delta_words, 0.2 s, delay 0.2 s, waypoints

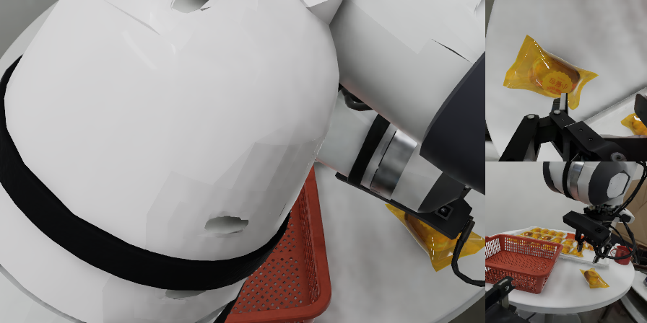R 110 755 581, -9 96 28, -83 -23 51, 73. Camera 855, -9 76 64, 99 12 0

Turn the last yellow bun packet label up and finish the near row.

R left 10 down 12 near 10 tipnear 8 ccw 18 tipright 11 open 1
